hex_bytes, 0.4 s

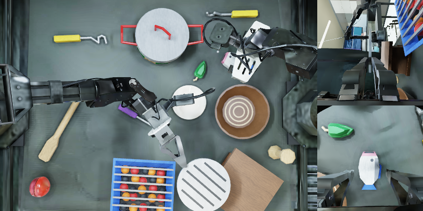R 232 799 155, -7 100 4, 41 -1 91, 64. L 62 682 -117, 62 1 -79, -2 100 0, 6. Camera 844, 1 100 3, 100 -1 0

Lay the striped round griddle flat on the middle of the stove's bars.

80080080080080080001899F83463D7FE83D809FFF
